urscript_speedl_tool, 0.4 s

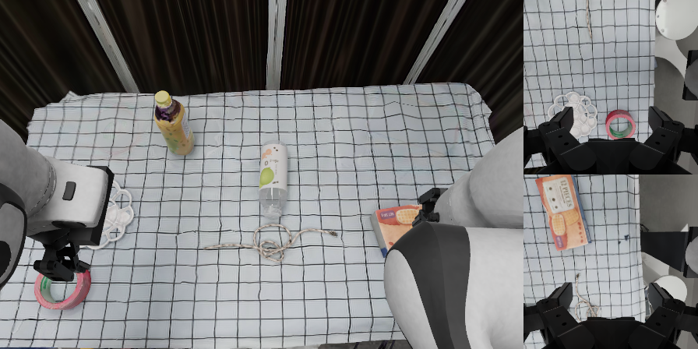R 237 573 121, 2 100 -2, -5 -2 -100, 85. L -267 561 147, 0 100 -1, -4 -1 -100, 85. Camera 877, -1 92 40, 100 1 0

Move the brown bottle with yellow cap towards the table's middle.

speedl(in_tool([0.000, 0.000, 0.000, 0.00, 0.00, 0.00]), a=5) # right
rq_move(0) # right
speedl(in_tool([0.013, -0.104, 0.014, 0.00, 0.00, 0.15]), a=5) # left
rq_move(60) # left
